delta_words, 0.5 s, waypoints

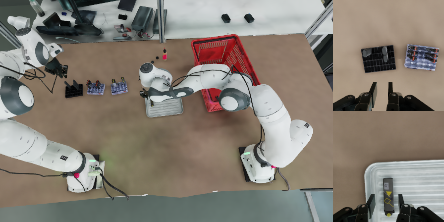R -119 1120 597, -1 100 4, 99 1 12, 43. L -661 953 667, 0 100 0, 100 0 7, 22. Camera 1166, -1 91 41, 100 1 0

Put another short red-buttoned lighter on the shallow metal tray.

R right 132 up 186 near 8 tipnear 8 cw 10 tipleft 3 open 6 L right 0 close 1
